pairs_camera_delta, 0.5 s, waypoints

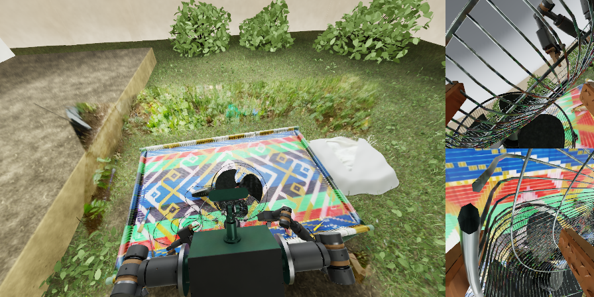R 270 473 1121, -26 52 81, -97 -11 -24, 44. L -148 549 1120, 81 -54 -23, 54 84 -6, 72. Camera 1442, -3 -68 -73

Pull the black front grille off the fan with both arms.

R: position x=+17 y=+2 z=+5 rotation rx=-0.1 ry=+1.7 rz=-1.0 grip=-44 | L: position x=-3 y=-1 z=-1 rotation rx=-0.2 ry=+0.3 rz=+0.1
